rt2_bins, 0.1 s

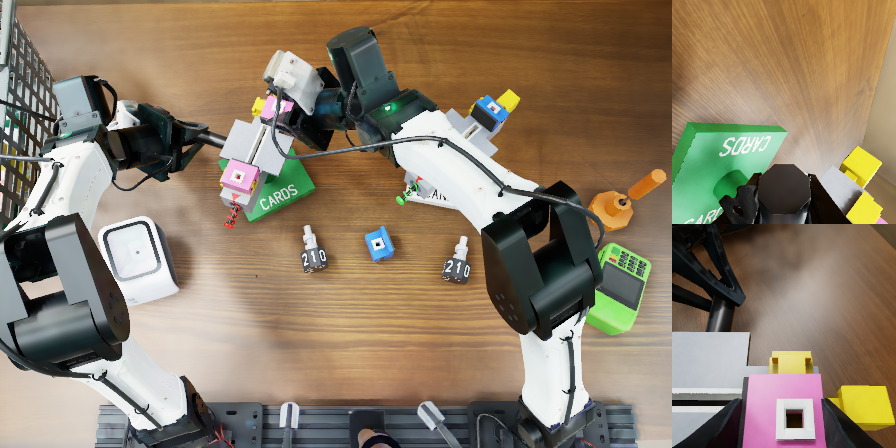R 450 123 149, 29 77 -56, 94 -34 2, 40. L 439 259 97, 50 -55 -67, 66 -24 71, 20. Camera 30 32 906, 30 1 -95, 0 -100 -1

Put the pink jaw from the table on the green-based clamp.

0 130 132 128 128 128 128 192 128 128 128 128 128 128 220
